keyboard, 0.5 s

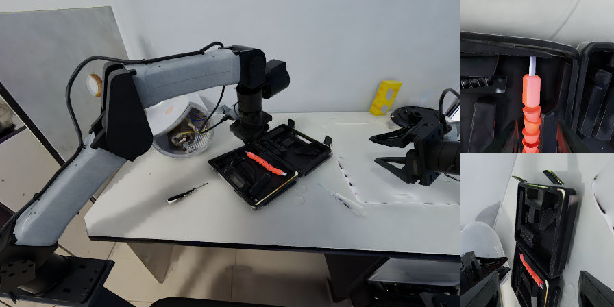R 320 278 324, -41 44 79, 38 88 -29, 56. L 46 335 447, 7 97 24, 74 -21 64, 29. Camera 413, -4 64 77, 100 6 0

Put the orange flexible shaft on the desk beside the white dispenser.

R> x1 L> d2 f25 w2 k1 e1 j1 x1
